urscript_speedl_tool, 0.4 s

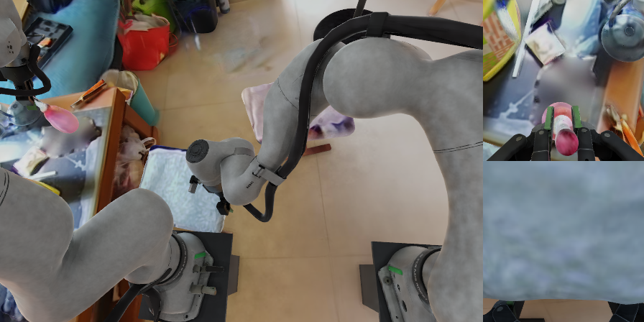R -196 887 227, 6 99 -12, 18 11 98, 91. L -749 519 461, -50 84 -20, -35 1 94, 26. Camera 1130, -17 91 38, 98 18 0

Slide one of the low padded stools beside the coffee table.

speedl(in_tool([-0.031, 0.000, -0.002, -0.01, 0.01, 0.00]), a=5) # right
rq_move(0) # right
speedl(in_tool([-0.012, 0.000, 0.018, 0.00, 0.00, 0.00]), a=5) # left
rq_move(255) # left
